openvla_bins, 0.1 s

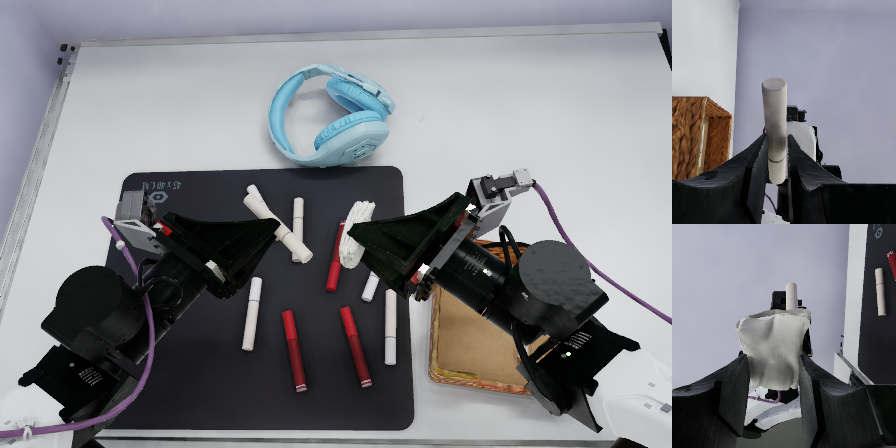R 28 14 550, -77 -55 32, 5 45 89, 37. L -80 3 583, 60 -72 36, -3 -47 -88, 14. Camera 737, -4 -44 -89

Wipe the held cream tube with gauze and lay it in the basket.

142 111 134 129 134 140 0 138 121 129 124 122 135 0
